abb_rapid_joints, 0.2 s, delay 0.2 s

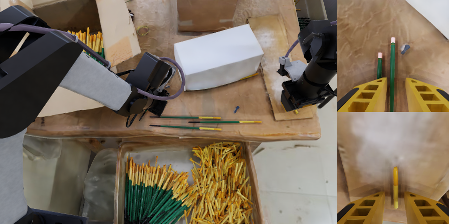R joints 9 137 86 -44 1 -14, 390 -251 16, -8 -1 -100, 38 -92 -2, 22. L joints -30 127 54 11 -10 -5, 380 130 15, 50 -7 -86, -35 -93 -12, 22. Camera 58 5 651, 39 12 -91, 14 -99 -7
T_ROB_R: MoveAbsJ [8.6,137.0,86.2,-43.9,0.8,-13.7], vmax, fine, tool0;
T_ROB_R: g_MoveTo 22.3;
T_ROB_L: MoveAbsJ [-29.6,126.7,53.7,11.1,-10.1,-5.1], vmax, fine, tool0;
T_ROB_L: g_MoveTo 21.9;

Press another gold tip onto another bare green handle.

T_ROB_R: MoveAbsJ [8.4,138.9,84.6,-43.3,0.7,-13.9], vmax, fine, tool0;
T_ROB_R: g_MoveTo 22.8;
T_ROB_L: MoveAbsJ [-29.7,128.5,53.5,11.3,-10.0,-4.8], vmax, fine, tool0;
T_ROB_L: g_MoveTo 22.6;
